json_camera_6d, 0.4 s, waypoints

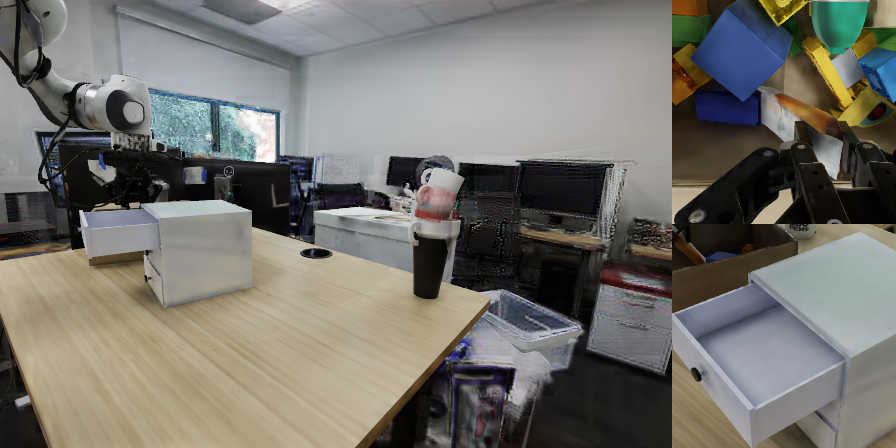R -540 -23 874, -12 96 25, -84 3 -54, 24. Camera 277, 5 -98 -21
{"arm": {"position": [-0.540, -0.023, 0.874], "rotation": [0.525, 0.278, -0.804, -0.842, 0.031, -0.539], "gripper": 0.024}}

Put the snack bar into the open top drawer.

{"arm": {"position": [-0.544, -0.110, 0.831], "rotation": [0.533, 0.268, -0.803, -0.830, -0.020, -0.558], "gripper": 0.000}}
